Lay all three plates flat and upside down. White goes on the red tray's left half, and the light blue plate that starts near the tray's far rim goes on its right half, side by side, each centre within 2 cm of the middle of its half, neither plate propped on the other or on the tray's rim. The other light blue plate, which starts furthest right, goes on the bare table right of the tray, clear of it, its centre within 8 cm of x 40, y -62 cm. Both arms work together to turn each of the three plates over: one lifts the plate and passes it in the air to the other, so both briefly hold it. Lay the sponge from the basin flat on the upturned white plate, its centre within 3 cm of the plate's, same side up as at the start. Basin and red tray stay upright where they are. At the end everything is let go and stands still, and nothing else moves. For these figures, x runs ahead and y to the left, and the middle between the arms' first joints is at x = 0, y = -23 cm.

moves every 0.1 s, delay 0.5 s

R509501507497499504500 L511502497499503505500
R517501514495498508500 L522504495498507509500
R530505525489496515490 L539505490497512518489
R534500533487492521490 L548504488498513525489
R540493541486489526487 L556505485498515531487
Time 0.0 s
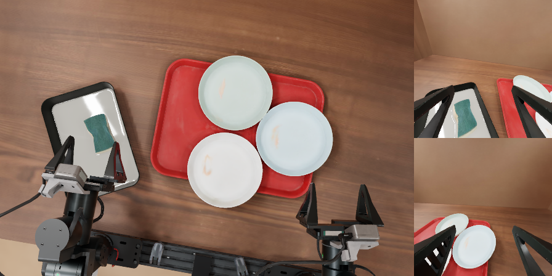C587 R562656239504501600600503496095 L441664261514511598598488487096

R543487546488487528492 L555499487500514534492
R541483545491488526491 L556496489501513534488
R537483541493489523494 L559496491502514534492
R527481531497491516494 L564495490502516532489
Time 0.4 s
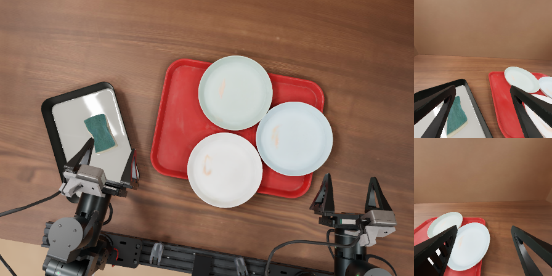C587 R572661244508512599599512491088 L453668258528519594596496472088

R522482524499493511500 L568495490501519530492
R512484514501495506500 L573495489500521529488
R507485508503497502500 L576497487499523529492
R504486504504498500500 L579499485498524529488
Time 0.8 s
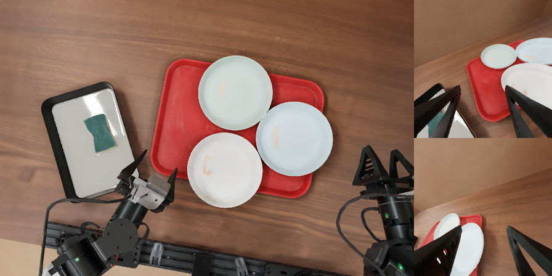C587 R590664260492535593589545490073 L479676249542543580576531443070

R504487504503499500500 L582501483496526528492
R505488504503499499500 L583503482495527527488
R506488504503499499500 L584504481494527526492
R504490503 L573514487495523521493
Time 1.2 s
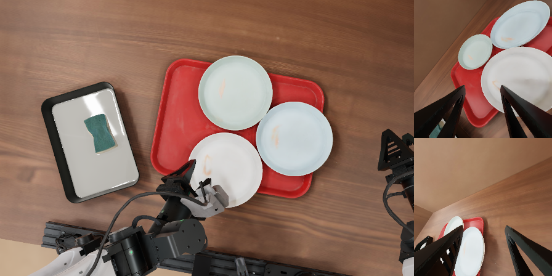C587 R595663265485538591584554492070 L498679245539560569549550429057

R502495501 L562522494496519515500
R501498500 L539525501498513508500
L524522504499509504500
L515510504500505500500
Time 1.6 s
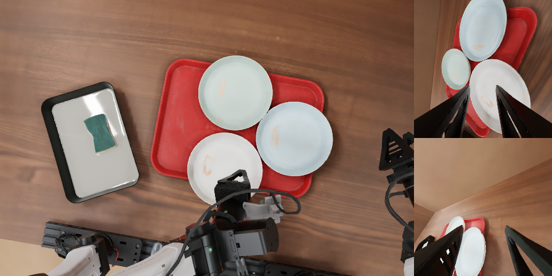C587 R595662265484536592584554494070 L522683239528578555508555417041

L513500503500503498500
L512495503500502497500
L512495503500502497500
L512495503500501497500
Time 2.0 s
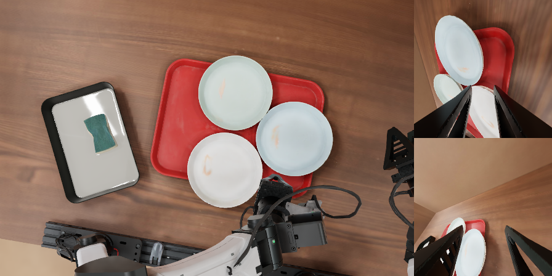C587 R596660266483535592584554495070 L538693237521586547483550415037

L511495503500501497500
L508496503
L503499502
L502500501
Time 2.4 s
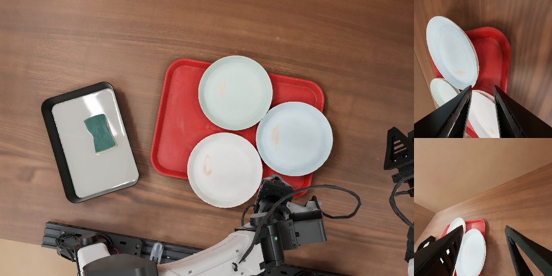C587 R596660266483535592584554495070 L538695237521586546481550415037

hold
hold
hold
hold
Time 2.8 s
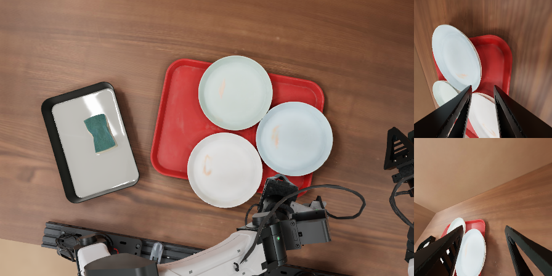C587 R596660266483535592584554495070 L541693237524586546481550416037

L503505504
L506510507501500499500
L508515509
L506517509
L506516509500501500493
L506514509500501500493
